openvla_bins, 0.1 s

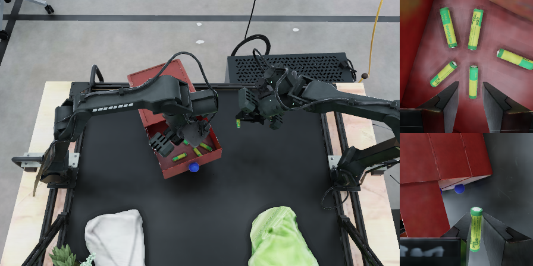R 123 -46 967, -74 27 62, 67 32 67, 9. L -44 7 918, 12 39 91, -68 70 -21, 21. Camera 1037, -1 -42 -91

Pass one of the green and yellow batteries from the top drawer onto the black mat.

131 127 131 128 132 126 0 128 128 128 128 128 128 67
